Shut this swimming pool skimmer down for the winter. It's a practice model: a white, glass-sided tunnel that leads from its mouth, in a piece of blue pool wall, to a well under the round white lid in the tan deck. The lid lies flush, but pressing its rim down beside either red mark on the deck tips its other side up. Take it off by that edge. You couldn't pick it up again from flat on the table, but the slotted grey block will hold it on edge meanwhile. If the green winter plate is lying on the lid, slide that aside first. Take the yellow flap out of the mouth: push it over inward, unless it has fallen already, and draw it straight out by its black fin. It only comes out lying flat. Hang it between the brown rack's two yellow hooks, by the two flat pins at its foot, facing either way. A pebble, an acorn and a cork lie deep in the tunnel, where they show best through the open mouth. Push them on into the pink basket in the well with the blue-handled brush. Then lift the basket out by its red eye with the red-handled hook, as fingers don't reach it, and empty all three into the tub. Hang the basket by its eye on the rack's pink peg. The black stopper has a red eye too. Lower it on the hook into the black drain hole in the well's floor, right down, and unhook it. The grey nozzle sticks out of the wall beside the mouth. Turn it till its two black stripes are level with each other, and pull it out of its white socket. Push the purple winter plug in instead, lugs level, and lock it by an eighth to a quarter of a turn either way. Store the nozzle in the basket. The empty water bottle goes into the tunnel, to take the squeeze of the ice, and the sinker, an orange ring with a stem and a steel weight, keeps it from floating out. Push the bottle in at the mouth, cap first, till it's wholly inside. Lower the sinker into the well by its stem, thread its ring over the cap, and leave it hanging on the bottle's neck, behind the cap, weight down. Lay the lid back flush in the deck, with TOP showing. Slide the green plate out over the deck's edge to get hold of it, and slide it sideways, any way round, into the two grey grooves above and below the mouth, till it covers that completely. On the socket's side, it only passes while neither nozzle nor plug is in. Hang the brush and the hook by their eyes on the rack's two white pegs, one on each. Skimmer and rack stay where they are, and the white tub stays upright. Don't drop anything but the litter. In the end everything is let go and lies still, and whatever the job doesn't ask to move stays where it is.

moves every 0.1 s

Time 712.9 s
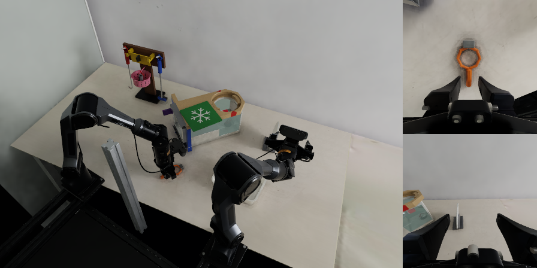C548 R582695422540534585590500457099 L464742413499600502555502416037

L497510500
L497511500
L496512500
L496509500
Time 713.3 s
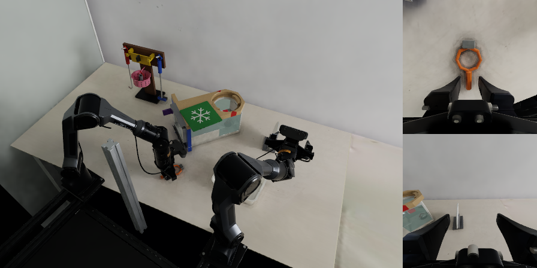C548 R582695422540534585590500457099 L464745413499600502555502416037

L496506500
L497504499
L496504499
L496504500
L496503500500499500463
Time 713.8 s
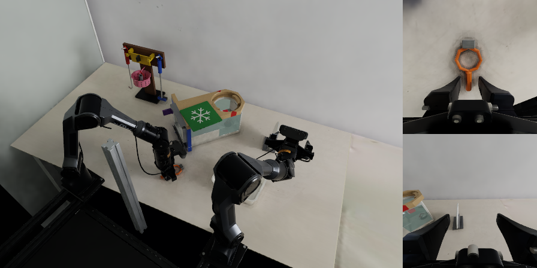C548 R582695422540534585590500457099 L464746413499600502555502416029

L496503500500499500463
L496503500500499500478
L496503500500500500488
L496503500500500500488
L496503500500500500488
L496503500
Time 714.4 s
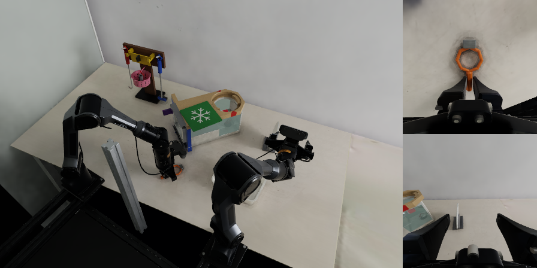C548 R582695422540534585590500457099 L464746413499600502555502416013

L496503500
L497503500
L497502500
L497502500
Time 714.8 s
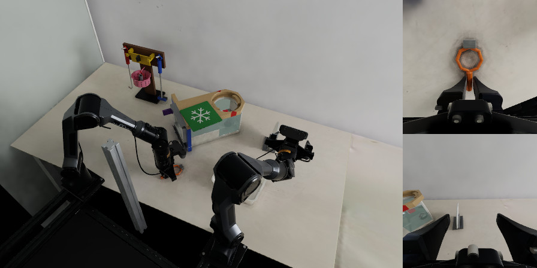C548 R582695422540534585590500457099 L464746413500600502555502416013

L497502500
L497502500
L497502500
L497502500
L497502500
L497502500
L497502500
L498502500
L498502500
L498489500
L497476500499499501490
L500478498499491501490
L505481497500484499490
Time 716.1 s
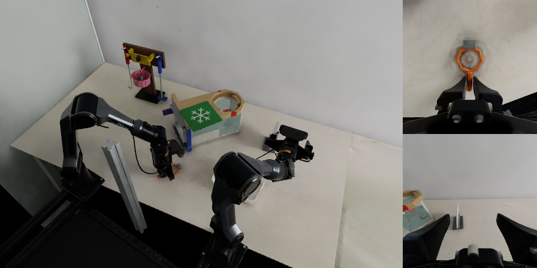C548 R582695422540534585590500457099 L461743413497600501558503419013

L512485498500478497490
L515487498500477496490
L516487497501477496490
L515488497501477497490
